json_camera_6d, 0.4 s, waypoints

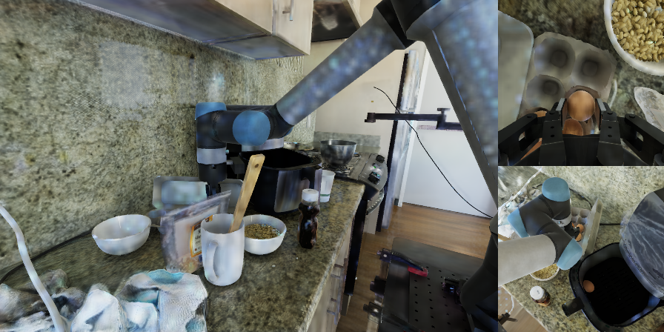R -97 138 665, -1 97 24, 20 23 -95, 34. Camera 357, 1 -97 -25
{"arm": {"position": [-0.097, 0.138, 0.665], "rotation": [0.979, -0.042, 0.198, 0.203, 0.234, -0.951], "gripper": 0.034}}

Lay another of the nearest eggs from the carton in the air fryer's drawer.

{"arm": {"position": [-0.092, 0.070, 0.654], "rotation": [0.988, -0.019, 0.154, 0.154, 0.250, -0.956], "gripper": 0.033}}
